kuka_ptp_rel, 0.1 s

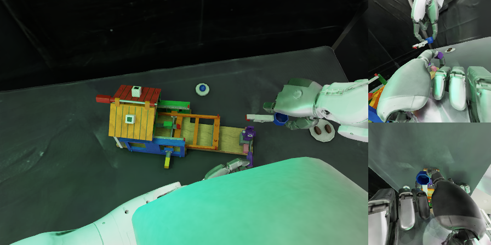R joints 138 -50 -77 110 -104 -9 -5, 426 -249 139, 16 -15 -98, -84 -53 -6, 34, tips -48 -73 199, -46 -118 200, -25 -78 97, -5 -81 92, 14 -86 82. L joints 44 -26 0 89 31 -7 -2, 333 -142 92, 28 -89 37, -18 -43 -89, 13, tips -43 83 192, -43 105 193, -27 76 99, -5 78 94, 13 84 84. Camera 159 60 799, 41 -7 -91, -17 -98 0

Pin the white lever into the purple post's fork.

R: PTP_REL {A1 0.11, A2 0.48, A3 0.34, A4 1.13, A5 0.63, A6 1.06, A7 -1.56}
R: GRIP(16.8)
L: GRIP(0.0)
